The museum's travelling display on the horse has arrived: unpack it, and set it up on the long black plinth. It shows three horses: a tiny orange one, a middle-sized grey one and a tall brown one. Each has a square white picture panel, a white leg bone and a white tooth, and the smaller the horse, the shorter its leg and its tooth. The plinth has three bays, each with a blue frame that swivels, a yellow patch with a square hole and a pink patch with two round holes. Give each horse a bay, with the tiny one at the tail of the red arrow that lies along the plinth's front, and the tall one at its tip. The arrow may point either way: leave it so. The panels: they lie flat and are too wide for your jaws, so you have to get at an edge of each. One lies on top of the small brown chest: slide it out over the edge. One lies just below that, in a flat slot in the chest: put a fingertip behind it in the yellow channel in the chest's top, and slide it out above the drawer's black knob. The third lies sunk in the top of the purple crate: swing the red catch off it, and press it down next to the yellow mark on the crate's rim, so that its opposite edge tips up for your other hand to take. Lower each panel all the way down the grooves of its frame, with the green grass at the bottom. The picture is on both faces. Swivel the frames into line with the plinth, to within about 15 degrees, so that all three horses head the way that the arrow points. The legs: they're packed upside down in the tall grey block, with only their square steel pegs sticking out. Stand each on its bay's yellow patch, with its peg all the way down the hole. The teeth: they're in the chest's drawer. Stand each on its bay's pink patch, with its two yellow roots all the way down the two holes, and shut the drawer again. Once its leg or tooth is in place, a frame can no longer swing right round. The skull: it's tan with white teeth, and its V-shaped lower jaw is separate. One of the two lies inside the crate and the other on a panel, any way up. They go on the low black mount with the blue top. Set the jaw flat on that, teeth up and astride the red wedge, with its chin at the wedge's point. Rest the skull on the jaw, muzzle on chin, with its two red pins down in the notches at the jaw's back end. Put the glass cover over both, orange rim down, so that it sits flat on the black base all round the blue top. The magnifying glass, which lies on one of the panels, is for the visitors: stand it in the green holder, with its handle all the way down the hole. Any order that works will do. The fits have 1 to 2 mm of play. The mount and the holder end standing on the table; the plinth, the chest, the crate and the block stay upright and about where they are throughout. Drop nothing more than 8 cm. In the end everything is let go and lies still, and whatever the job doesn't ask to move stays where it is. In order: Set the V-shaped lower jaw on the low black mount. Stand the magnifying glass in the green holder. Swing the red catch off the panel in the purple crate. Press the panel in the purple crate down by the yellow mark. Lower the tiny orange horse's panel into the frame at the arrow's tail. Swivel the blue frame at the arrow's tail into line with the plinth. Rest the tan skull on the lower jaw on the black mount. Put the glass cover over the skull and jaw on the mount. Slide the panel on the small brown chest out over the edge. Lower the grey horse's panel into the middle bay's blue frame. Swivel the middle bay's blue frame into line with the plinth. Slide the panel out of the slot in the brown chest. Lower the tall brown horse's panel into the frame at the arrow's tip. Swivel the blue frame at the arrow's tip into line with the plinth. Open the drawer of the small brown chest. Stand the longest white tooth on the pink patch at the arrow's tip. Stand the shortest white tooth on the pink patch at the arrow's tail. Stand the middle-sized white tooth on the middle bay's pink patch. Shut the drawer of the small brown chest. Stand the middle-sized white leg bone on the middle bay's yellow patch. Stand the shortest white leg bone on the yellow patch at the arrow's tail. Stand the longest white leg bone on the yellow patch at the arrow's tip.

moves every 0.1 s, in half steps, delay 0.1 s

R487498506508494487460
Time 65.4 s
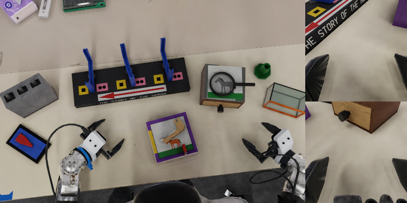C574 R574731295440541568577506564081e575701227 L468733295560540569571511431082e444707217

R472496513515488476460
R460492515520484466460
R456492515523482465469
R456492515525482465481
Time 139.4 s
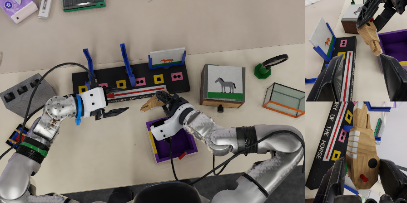C574 R501702312442554560460416537038e569664276 L481692307588538528525514404045e427666250

R478470515545486512490 L509488505472484466500
R482470516547488512490e500528502 L509492505470484466500
R482470514547490512490e498530502 L507494507470484468500
R489474511533494508490 L505496505480488479500
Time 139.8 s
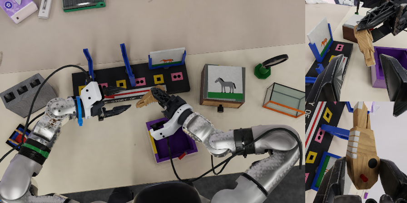C574 R498698314434535566464407513038e569667276 L482691308591526532535491407045e427669250

R489470509531494508490 L504498502489494489500
R491478507527494507490
R491480507529494508490
R494486503522496505490
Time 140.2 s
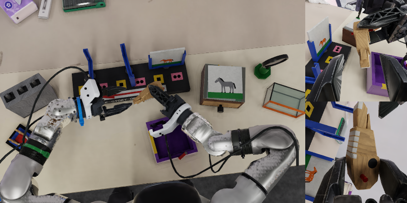C574 R496694316430519569469405495038e569669277 L482691309591523534538483409045e427669250

R494486501522496505490
R494482501524496505490
R492480501527496507490
R494484501524496505490
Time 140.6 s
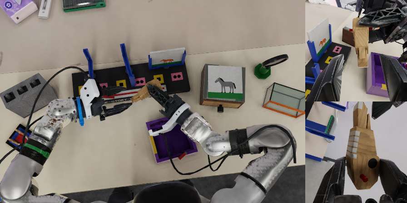C574 R495692316428509569471406482038e568671277 L482691309591522534538483409045e427669250

R496490500514498504490
R500494500508500501490
hold
hold
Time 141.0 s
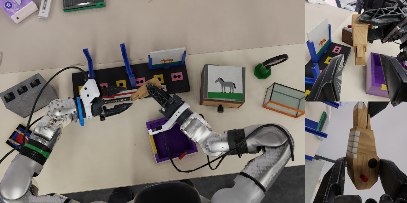C574 R495690317428503569473407475038e567672278 L482691309591522534538482409045e427669250

hold
hold
hold
hold
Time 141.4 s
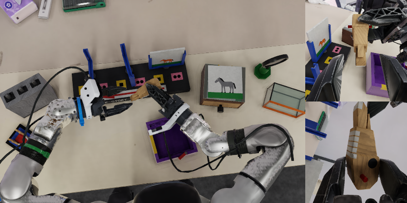C574 R494690317427502569473407474038e567672278 L482691309591522534538482409045e427669250

hold
hold
L515504506
L529508512
L536508515500502500500
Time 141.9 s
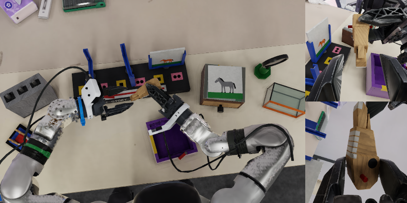C574 R494690317427502569473407474038e567672278 L484691310592522534538482409045e427670250

L527508513
L519508512
L513508510
L513508508
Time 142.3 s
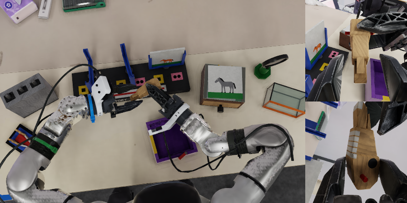C574 R494690317427502569473407474038e567672278 L489692311592520533537481409045e429672254

L513508508
L513506508
L513506510
L509504507
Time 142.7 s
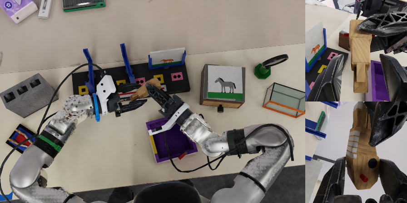C574 R494690317427502569473407474038e567672278 L492693312592521533537480409045e430673256

L505502505
hold
L500502502501502504460
L500502502501502504460
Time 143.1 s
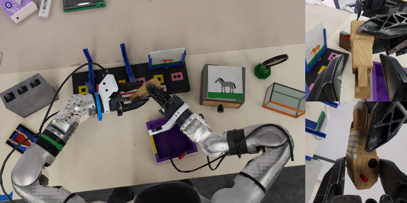C574 R494690317427502569473407474038e567672278 L493693313592521533537481409038e431673256

L500500502502502502469
L498500500502500502480
L500500500502500502480
L498500500502500502480
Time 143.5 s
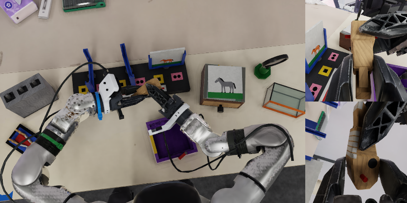C574 R494690317427502569473407474038e567672278 L493693313592522533537481409021e431673257

hold
hold
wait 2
R500500500500500500516
R500500500500500500516
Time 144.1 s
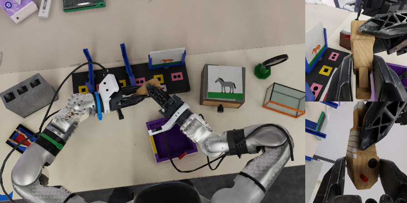C574 R494690316427502569473407474039e567672278 L493693313592522533537482409021e431673257

R500500500500500500514
hold
hold
hold
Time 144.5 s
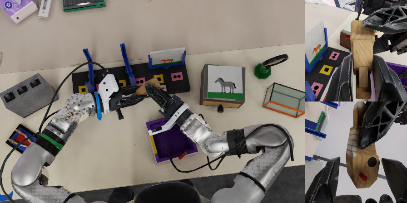C574 R494690316427502568473407474052e568672277 L493693313592523533537482409021e431673257

hold
R517498490
R537496480
R548496470
R543498463
R549512478488502513500 L479512503500484498490
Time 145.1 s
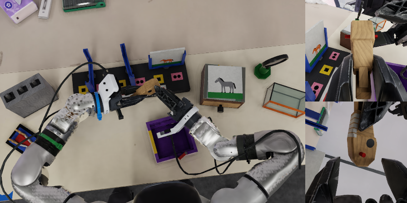C574 R501689314428501570473407474052e573670273 L493693313592523533537482409021e430673256

R554530489477508523500 L457524505502468496490
R554540501470514531474 L443530503502458496490
R552534504473516535474 L445522503504458497490
R552532506477518535485 L443520501504458497490
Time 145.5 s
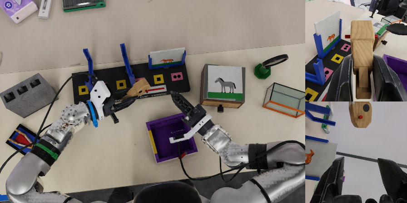C574 R511693312432500574484402486035e578670266 L485699314584523550554483418021e428674250

R554532507477518535500 L441520501502456498490
R554530505479520536500 L442518497502456498490
R554532505479520538500e513518475 L442518497502456498490
R554532503479522538500e511518477 L442518493502456498490
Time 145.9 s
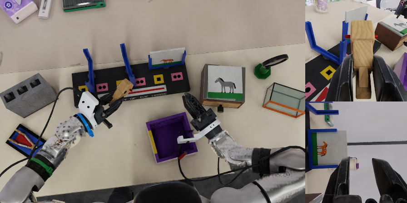C574 R520699313441497581505400499028e580672263 L474703314567522571574484435021e425674243

R554526503481522538500 L440520493500456500490
R552520502483522536500 L439520488500456502490
R554528501481524536500 L439522484498456502490
R555530499479526536500 L438520482498456502490
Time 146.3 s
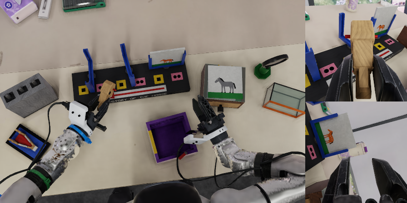C574 R528704313453494588527404507028e582675259 L463707313545522587589483458021e424674238

R557532497479526536500 L438520480498456502490
R555530495479524538500 L436522478496456501490
R555530495481526536500 L437522474496458503490
R557530495481526536500 L435522472494458503490
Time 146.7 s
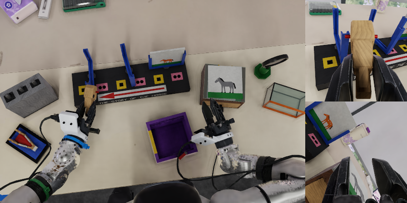C574 R537708312468495594548413512028e582676257 L451710310519524595597483485021e424673234

R557532495479526536500 L435524472494458503490
R557530493479526538500 L435522470492456503490e500508480
R559530493479528536500 L435524468492456503490
R562530492479528536500 L437516468494458503490
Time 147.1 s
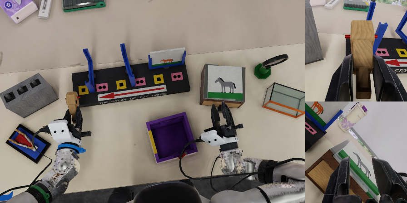C574 R545712311482499598567426512028e583677255 L439714306492528596598485513021e423674232

R562530492481528536500 L437512470493458505490
R562530490481528536500 L436516464491458505490
R562530490482528534500 L434518460490458503490
R562528490482528534500e507500479 L433520455490456503490
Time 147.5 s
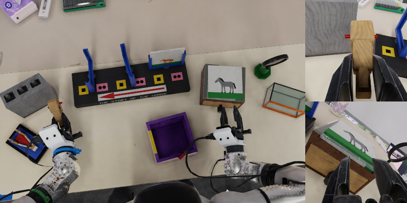C574 R555717310497507600582443507028e584677253 L428716301467530590592488538021e423675230

R564528490482528534500e507498479 L431520455488454502490
R563524494483530536500 L429518453488454502490
R563522498485530536500 L430518449488454502490
R565528494485530536500 L430518447486456502490
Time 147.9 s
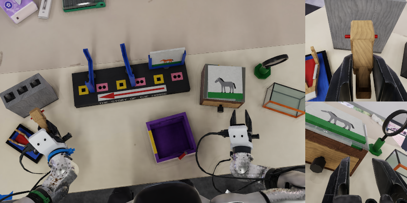C574 R564721309510518598592462498028e584677250 L416718295444534576579491561021e423675229

R569530495486530534500 L430516447485456504490
R551520494489522521500 L453512460490470503490
R547516498492520519500 L459512461490474503490
R544514499494518517500 L463514461490476501490
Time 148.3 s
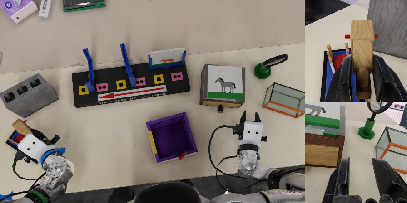C574 R572725309519527594597478487028e585677249 L407719288429536560563495577021e423675229

R548514500496520520500 L461514459488474502490
R538512499496516514500 L468510466490480503490
R534510498497514512500 L480514479492490503490
R533512496497514510500 L487518488494496501490
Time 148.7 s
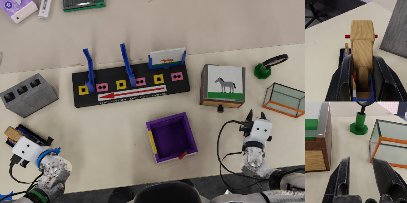C574 R577726310524530592597488479028e585677249 L402720284422539549553498585021e423675229

R533512496497514510500 L489520491
R531510496497512510500 L491520493
R529510496497510508500 L493520493
R529508496497510508500 L493520493
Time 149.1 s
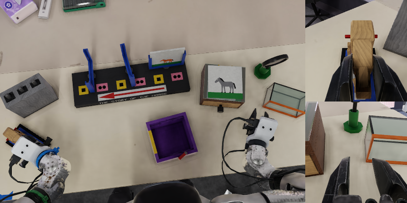C574 R580727310527533591596495474028e585677249 L400722284421539548551498586021e424677229

R531508496497510508500 L493520493
R525508495497508506500 L495516493
R521504495498506500500 L497512492
R515504494 L497508492
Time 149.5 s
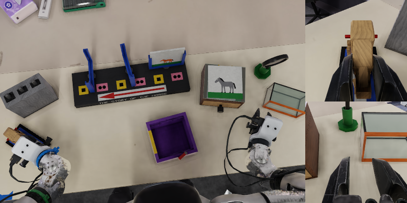C574 R583728311528534589595499470028e585677249 L399724284421539548551498586021e424678229

R513504494 L499508492
R511504493 L499508492
R509504493 L499508492
R509504493 L499504494
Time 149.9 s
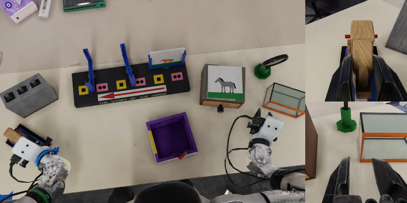C574 R584728311529534589595499470028e585677249 L399725284421539548551499586021e424678229

R507502495 L499502494
R504502497 L499502496
hold
hold
